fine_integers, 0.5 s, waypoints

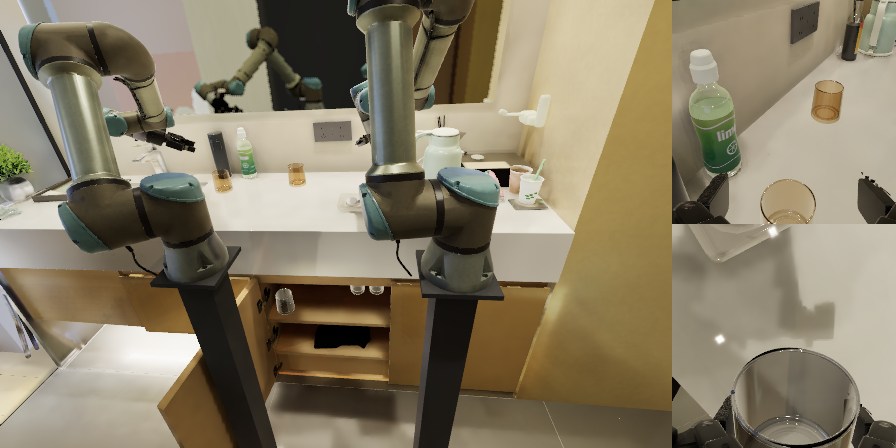R 479 -188 135, -10 -36 -93, 88 -46 8, 73. L 626 618 211, 44 -75 -50, -86 -50 0, 88. Camera -611 -147 574, 86 14 -50, 13 -99 -6
47929,-18777,13467,24548,14565,-3998,7297,62582,61796,21132,20473,-11758,11791,8760

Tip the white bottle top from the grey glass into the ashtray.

46624,-27809,13968,27392,14490,2599,3294,62583,61798,21131,20472,-11760,11790,8739
